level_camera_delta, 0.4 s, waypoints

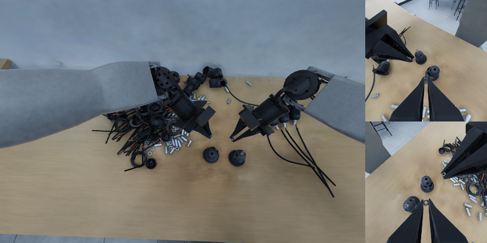R 154 474 166, -60 71 -37, -52 0 85, 11. L 71 466 173, 64 60 -48, -66 12 -74, 7. Base. Head 0 62. Camera 573, -1 91 42, 100 1 0

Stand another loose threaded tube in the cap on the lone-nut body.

R500500500500500500489 L503509485485483499493 B500500500 E500500
